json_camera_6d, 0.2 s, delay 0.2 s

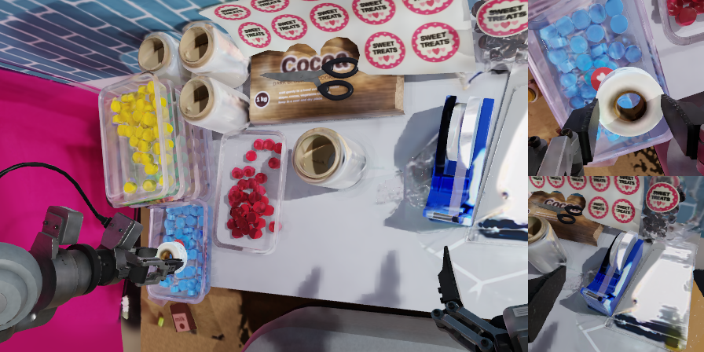R 217 54 400, 9 -70 71, 88 -28 -39, 100. L -164 141 758, 46 9 89, 85 26 -46, 47. Camera 701, -45 -8 -89
{"right": {"position": [0.217, 0.054, 0.400], "rotation": [-0.471, -0.658, -0.587, 0.877, -0.281, -0.389], "gripper": 0.100}, "left": {"position": [-0.164, 0.141, 0.758], "rotation": [0.274, -0.960, -0.048, 0.846, 0.265, -0.462], "gripper": 0.047}}

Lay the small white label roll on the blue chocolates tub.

{"right": {"position": [0.217, 0.054, 0.400], "rotation": [-0.472, -0.659, -0.586, 0.877, -0.281, -0.390], "gripper": 0.100}, "left": {"position": [-0.171, 0.144, 0.781], "rotation": [0.258, -0.965, -0.041, 0.855, 0.248, -0.457], "gripper": 0.037}}
